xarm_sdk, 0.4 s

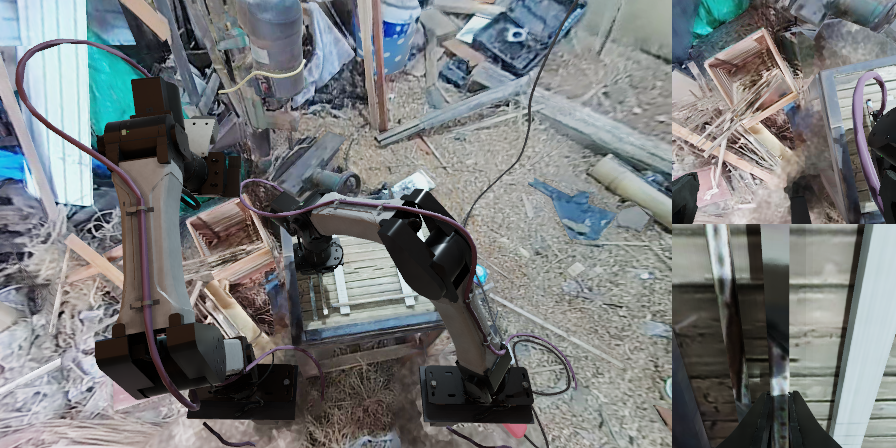R 244 88 33, -1 0 -100, 17 -98 0, 7. L 279 271 315, 46 -1 -89, -1 -100 0, 90. Camera -152 38 869, 53 1 -85, 1 -100 -1
right.set_servo_cartesian([244.1, 87.5, 32.9, 180.0, 0.5, 10.0])
right.set_gripper_position(70)
left.set_servo_cartesian([279.0, 270.5, 315.3, 179.9, -27.5, -0.4])
left.set_gripper_position(850)

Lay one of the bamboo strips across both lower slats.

right.set_servo_cartesian([243.5, 77.1, 59.9, 180.3, -0.1, 27.7])
right.set_gripper_position(0)
left.set_servo_cartesian([279.0, 270.5, 315.3, 179.8, -27.5, -0.4])
